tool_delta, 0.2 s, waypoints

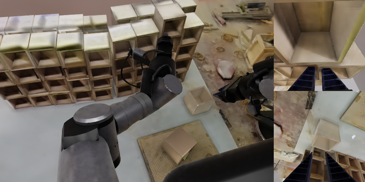R 351 649 468, -17 89 42, -75 16 -64, 32. L 126 496 625, 8 0 100, 0 -100 0, 14. Camera 806, 3 81 59, 100 -4 0

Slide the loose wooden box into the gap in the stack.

R497489518500511521501 L500500500501500500486
